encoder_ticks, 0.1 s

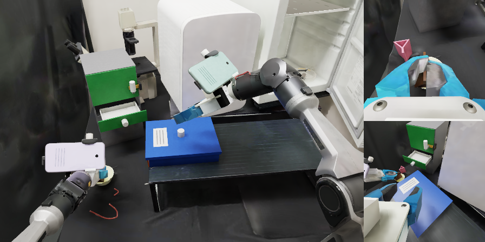R joints 13 83 -92 35 61 96, 386 -47 300, 56 58 -59, 72 -70 -1, 52. L joints -6 72 -39 39 12 96, 414 254 81, 84 -2 -54, -3 -100 0, 3. Camera -219 32 744, 79 -9 -61, -12 -99 -1
2200,2990,1002,2447,2746,3138,52,1979,2862,1602,2488,2186,3145,3

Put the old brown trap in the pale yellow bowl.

2200,2990,1002,2447,2746,3138,52,1983,2866,1600,2460,2177,3175,1
